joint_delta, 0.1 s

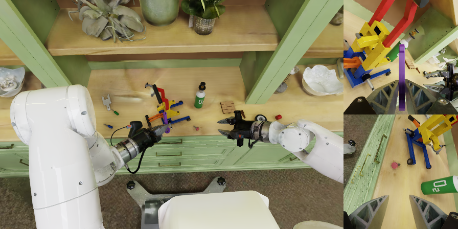R joints -52 -8 26 -110 7 -10 26, 442 -182 69, 46 61 -65, 75 11 65, 33. L joints -24 -81 101 -118 163 -47 -79, 424 64 122, 61 -74 -26, -43 -60 68, 7. Camera 85 53 809, 50 -2 -87, -5 -100 0

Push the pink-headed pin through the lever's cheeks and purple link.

R504499499481413489488501 L500500499501500500500493
